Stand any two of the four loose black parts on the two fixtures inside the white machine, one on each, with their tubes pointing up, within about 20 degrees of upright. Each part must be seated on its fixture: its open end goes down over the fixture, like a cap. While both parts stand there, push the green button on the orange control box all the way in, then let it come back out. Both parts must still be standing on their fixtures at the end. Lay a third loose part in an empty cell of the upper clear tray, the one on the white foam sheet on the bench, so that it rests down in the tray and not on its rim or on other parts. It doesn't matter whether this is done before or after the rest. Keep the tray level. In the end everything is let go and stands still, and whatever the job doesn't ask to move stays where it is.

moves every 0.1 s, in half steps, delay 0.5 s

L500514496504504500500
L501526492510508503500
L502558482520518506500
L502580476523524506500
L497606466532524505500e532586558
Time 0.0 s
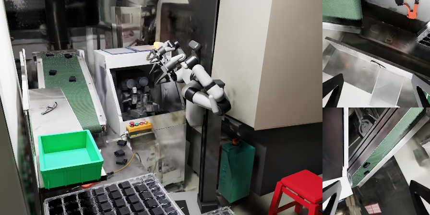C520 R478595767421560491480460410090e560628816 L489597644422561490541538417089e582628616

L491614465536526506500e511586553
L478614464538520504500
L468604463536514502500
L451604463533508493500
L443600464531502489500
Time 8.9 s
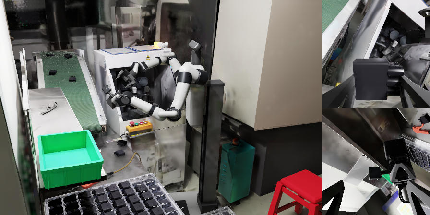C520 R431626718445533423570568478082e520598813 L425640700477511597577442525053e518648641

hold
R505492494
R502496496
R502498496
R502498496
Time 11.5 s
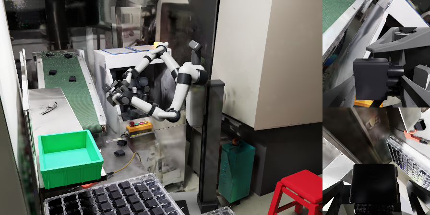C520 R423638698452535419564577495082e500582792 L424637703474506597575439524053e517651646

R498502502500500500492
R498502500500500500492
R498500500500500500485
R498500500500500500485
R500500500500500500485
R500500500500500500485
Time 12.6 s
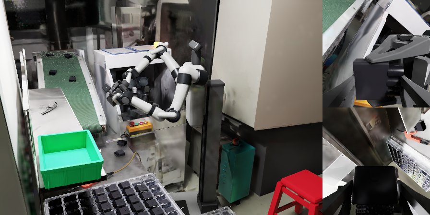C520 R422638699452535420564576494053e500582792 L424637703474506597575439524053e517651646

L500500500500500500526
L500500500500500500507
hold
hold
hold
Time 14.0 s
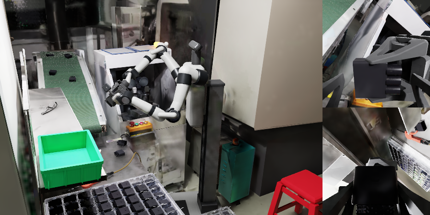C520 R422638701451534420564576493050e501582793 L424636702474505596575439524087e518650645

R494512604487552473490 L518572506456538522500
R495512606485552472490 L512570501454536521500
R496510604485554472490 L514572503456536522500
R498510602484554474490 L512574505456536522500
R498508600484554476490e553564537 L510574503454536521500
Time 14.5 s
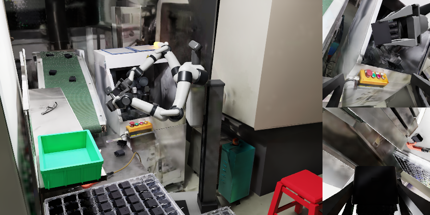C520 R423642724439540431572565474050e511584805 L430645694490520598584449519087e520643634

R500508600482554478490e551580533 L508576503452534519500e473458509
R504510601482554478490 L505572507454534521500e473460513
R508514601482556478490 L500572502453532523500
R506506599484556482490 L494572499451530523500
R508508603483558484490 L496576502451528523500
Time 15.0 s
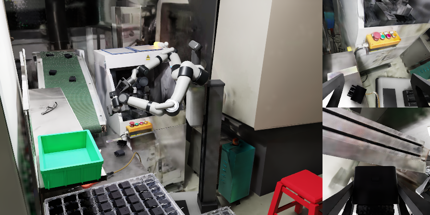C520 R422647752425553460564541435050e524592816 L434665696511556582596473506087e515633632

R508504605483558486490 L495576506451528523500
R514504604483560486490e522544498 L492574501451526523500
R516506604483560488490e520534496 L488572499453524523500
R522510603487560489490 L486558499462520520500
R530518601485560488490 L488548499466516517500
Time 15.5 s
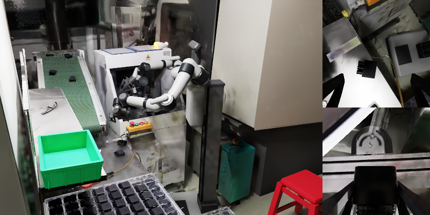C520 R424652777425565490530520407050e534610821 L436685697517586548598489486087e510627636

R532512598487560491490 L488532497475510514500
R532504600488562495490 L492522497483506510500
R537504594488562499490 L493510493489502507500
R539504594490562501490 L495504491494502503500
R541504589490560501490 L495500493
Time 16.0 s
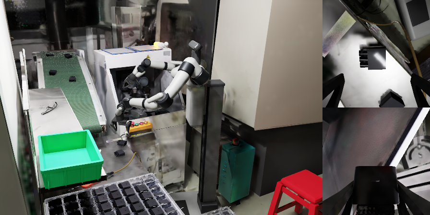C520 R426653801433572516485508402050e539620820 L435702698507599514595497470087e505627644

R544500585492560501490 L495498491
R539498570496550504490 L495498491
R534498558498542504490e518502500 L495498493
R528500541498530504490e516492506 L499500494
R521500530500522500490
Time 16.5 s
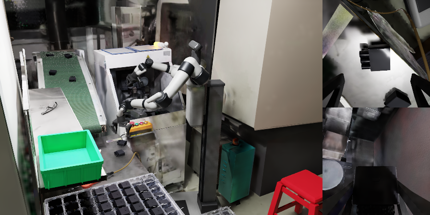C520 R436654827454578542433500426050e544630818 L434708698501600502594500465087e504627648

R511504513500510498490
R504502504
hold
hold
R498510504 L498512500500496500500
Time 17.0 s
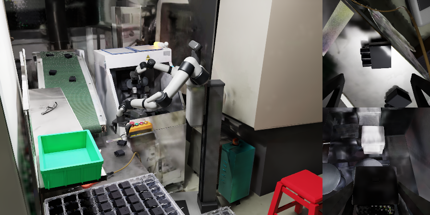C520 R444653842469578554410495456050e548632817 L433707698500600501594500465087e504627648

R493522505 L498524500500494500500
R491534505504500498490 L498540500500492498500
R489538507 L502550502502490498500
R491534505e501482508 L502546502502490498500
R495526506e503482508 L504538504502494498500
R498524504 L501530506
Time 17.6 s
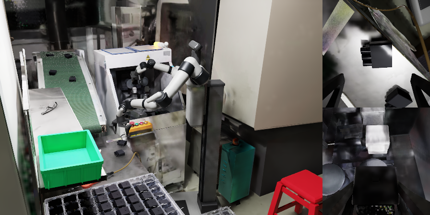C520 R445654843471579554409495459050e548632818 L433708697499600500594501465087e504627648

R498522502 L502528504
R498522504 L504528504
R500524504 L504530504
R500516504 L504528504
R500504504 L504526504
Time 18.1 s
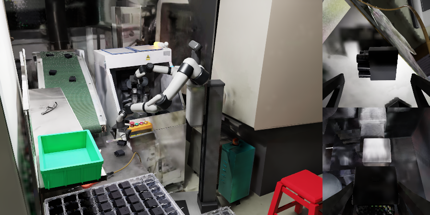C520 R443662844472578556409496459050e548630819 L432718696500600499596500471087e504632653

L503516506
L503508506
L502502504
hold
hold
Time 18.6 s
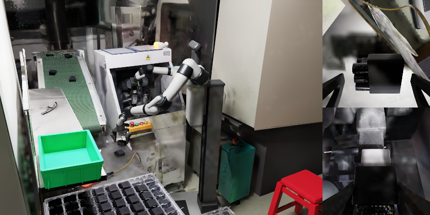C520 R443666844472578556409496459050e548629819 L432723696500600499596500471087e504634655

L502504502
hold
hold
hold
hold
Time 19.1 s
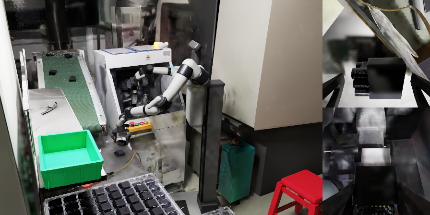C520 R442666845472578556409496459050e548629819 L432725697500600500596500471087e504635656

R500506496 L500500502500500500492
R503512494 L500500502500500500492
R503520492 L500500502500500500485
R503524492 L500502500500500500485
R501522490 L500502500500500500485
R499518492 L502500500500500500485
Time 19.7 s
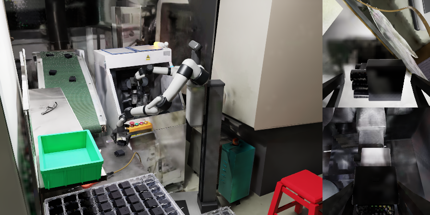C520 R442666845472578556409496459050e548629819 L432725697500600500596500471085e504635657

R499510492 L502500500500500500485
R499508492 L502500500500500500485
R501508494 L500500502500500500485
R501508494 L500500502500500500492
R501508492 L500500500500500500492
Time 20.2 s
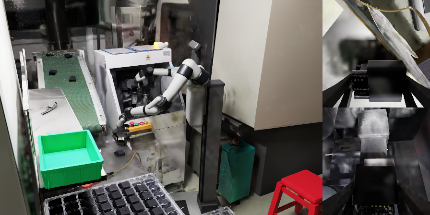C520 R443670845473578556408496460050e548630819 L432725697500600500596500471061e504635657

R501508492 L500500500500500500492
R503508494
R502506496
R502506496
R502506496
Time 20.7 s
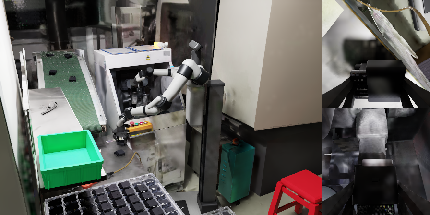C520 R443670845472577557408496460050e548630819 L432725697500600500596500471053e504635657

R502504498
hold
hold
R502502502500500500534 L500484500
R502500502500500500534 L500468500
R500498500500500500525 L502436500
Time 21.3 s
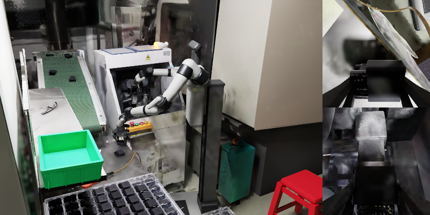C520 R443671844472577557409496459050e548630819 L432725697500600500596500471053e504635657

R496492500500500502506 L501412492498502500490
R501478492 L496396498503522512490
R506468482 L500396502508542521490
R510446461502496502500 L506410501510550525490
R513436447504492504500 L504416498511550527490e531468431
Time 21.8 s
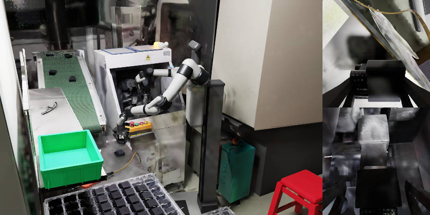C520 R443672844472578556409497460077e549630819 L432723699499600501596501471053e504635656

R488440435509472515500 L504418502511552529490e532472439
R465456432512454523500e522506496 L499416506511552529490
R457466431515446528500 L504420504511552527490
R460468434517448528500 L497412506513552531490
R463472426517448528500 L495408508513552533490
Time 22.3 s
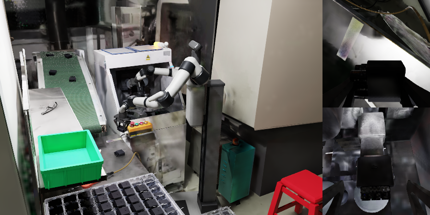C520 R444665839470577557409496458082e550632818 L434698702487599510582517445053e507624640

R469472429517448528500 L501412508511552531490
R473474425517446528500 L503412510511552529490e508484485
R478474423517446528500 L501410512511552529490e503492492
R482476418517448528500 L503414514513552529490
R484474414517448528500e504510496 L511426515511554527490
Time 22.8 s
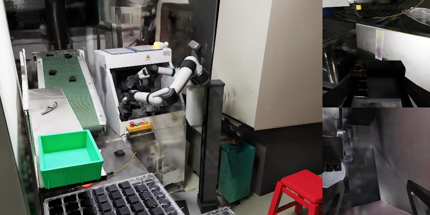C520 R435653822434560545436485425082e556634817 L436679706474591533541542419053e513616629

R489476406518446526500e498508498 L505422513511552527490
R493474407515446528500 L500412518513550529490
R495468409517446530500 L502426518512544525490e475524526
R500482403518444526500 L505444515508536519490e477530528
R508490404518446526500 L507468513507524511490
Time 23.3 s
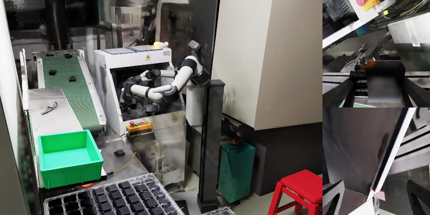C520 R429647803407535514481488403082e560635817 L438658710473578557488556418053e513612627

R512488403518446526500e463478510 L507480513505518507490
R516490397518446526500e453470511 L501488506502510504490
R516480397517446528500 L498492502
R523474392519446530500 Le503478494
R527484388521444528500 Le503474490
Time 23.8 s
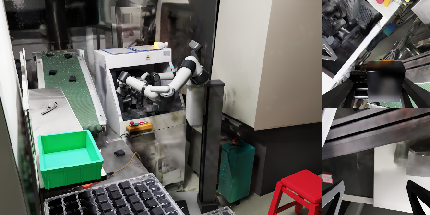C520 R428641779405512470530503405082e556632818 L438640713482567572448555435053e509615631

R533492391521446526500 L496496496
R533492391521446526500 L493494493
R532496401518454522500 L496498496
R528504416516462518500
R524510442511474511500e439448464
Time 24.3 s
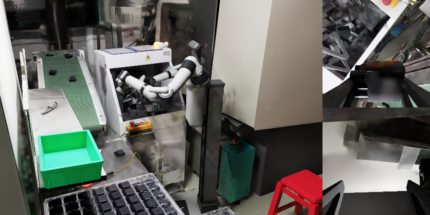C520 R434638752428499431566526430082e543622820 L440639715487565574443556440053e507616633

R516506459507482507500e451452467 Le503482494
R506500479506490505500 Le503484494
R497492492502496504500
R496496500
R496494500
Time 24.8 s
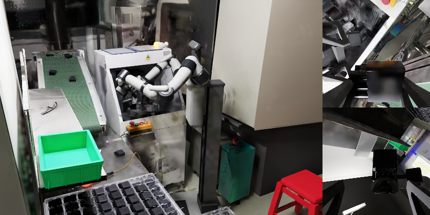C520 R441636731458498409580547462082e522602816 L439637714486566574442555440053e508614633

R498494500
R498494498
R498496500
hold
hold
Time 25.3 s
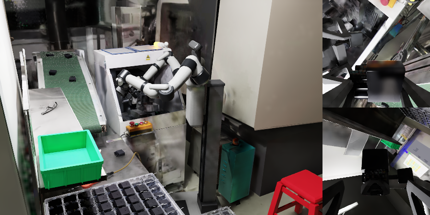C520 R443638726466500406581550470082e516596812 L439638714486566574443555439053e508612632

hold
hold
hold
R495500487
R490500475
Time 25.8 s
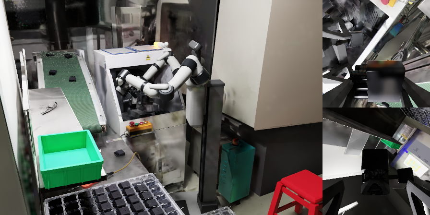C520 R443637726466500406581550470082e515596812 L439638714486566574443555440053e508611632

R486500454
R481504446e450468455
R483506444e451468451
R485508448
R486504462
R489506469
R495508485e486488480
R498504496e491488487
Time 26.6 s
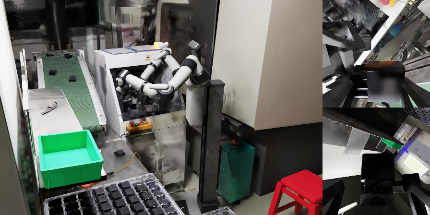C520 R440636717466499406581551470082e509593806 L439638714486566574443555440053e508611632

hold
hold
hold
hold
R498502500500502500492
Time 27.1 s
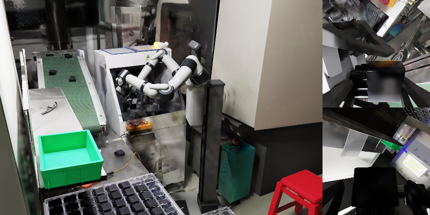C520 R437637709466500406581551471082e503590799 L439638714486566574443555440053e508611632

R498502500500500500492
R500502498500500500485
R502502498500500500485
R502500500500500500485
R500500500500500500485
R500500500500500500485
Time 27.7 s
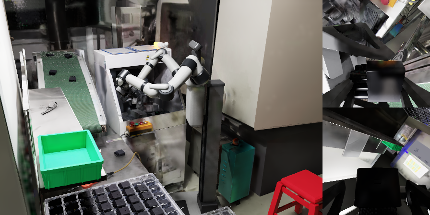C520 R437636709465500406580551470079e502589799 L439638714486566574443555440053e508611632

R500500500500500500485
R500500500500500500485
R500500500500500500492
R500500500500500500492 L500502500500500500536
R500500500500500500492 L500502500500500500536
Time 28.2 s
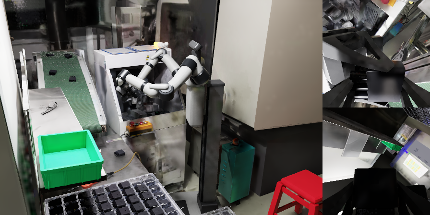C520 R437636709466500406581551470050e502589798 L439637714485566574443555440053e508611632

L502502500500500500527
L502500500500500500507
L502500500
hold
hold
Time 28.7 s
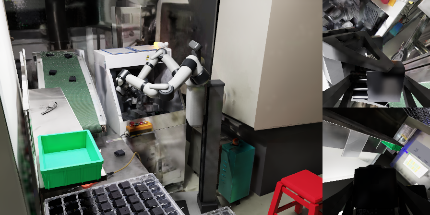C520 R437636709466500406581551470050e502589798 L439638714485566574442555439071e508611632

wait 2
R503506514 L503490492
R503512530 L504482480
R500514564498506498490 L507470454500496498500
R500516584497512494490 L510456437498494498500
R483498613489532487490e557500554 L501508428487476493500
R474474620484544480490e572490560 L495568429477460488500
R465462625482554478490 L497612431472452481500
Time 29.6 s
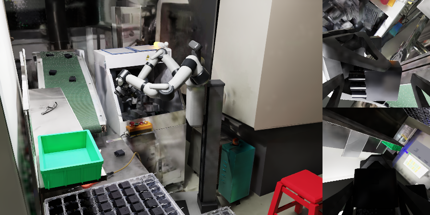C520 R437637710465500406580551470050e503589800 L439638713485566573443555439087e509610631

R468458623480556480490 L495616429472452479500
R476462618480554480490 L493608433472452481500e524516484
R479458614482552480490 L492608435474452481500e517530488
R484462615484552480490 L498616438474452479500
R493470614486552480490 L500618438474452479500
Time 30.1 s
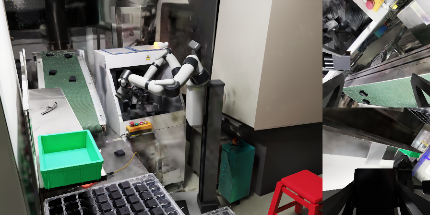C520 R434640736443501417576538448050e514589810 L440642699477575563459551424087e516604623

R501486615484554476490 L498616438474452479500
R505490615484554476490 L496614435474452479500
R511496612484554476490 L499606448476456481500e494564516
R517502612484554474490 L502600456478460482500e494570520
R525506609485552472490e544464486 L501586466483466486500
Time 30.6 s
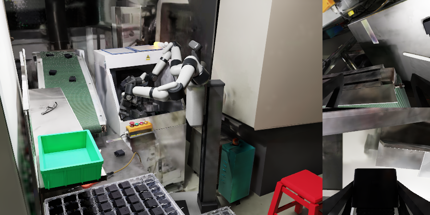C520 R430637768412507454547512413050e527576813 L439670683471590531503533406087e521608620

R531508612484552474490e545468488 L499570468485472488500
R535508608484554476490 L498546478489480491500
R540516606484554474490 L498534484491486493500
R551522610485554472490 L498518496496492498500
R555524610485554472490 L498508498
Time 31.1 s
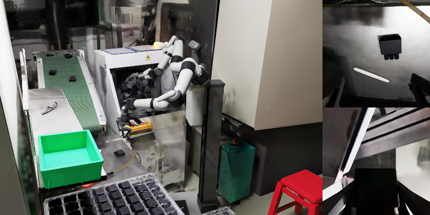C520 R433638798403526497501492400050e534563807 L438696668480598500543509410087e520619623

R563530611485554472490
R568532607487554473490
R574536602487552473490
R573536592484550474490e507508507
R565532577488542479490
